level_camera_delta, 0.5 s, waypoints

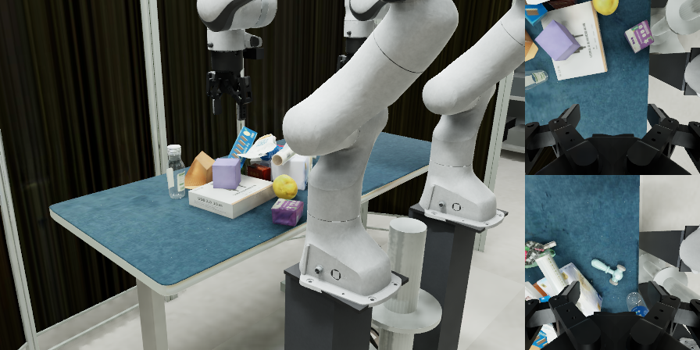R 291 267 1530, 2 100 -2, 67 -3 -74, 85. L -82 270 1189, 1 100 0, 68 -1 -73, 85. Camera 564, 0 34 94, 100 0 0

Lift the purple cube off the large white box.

R473501488482499520500 L494538546500477500500
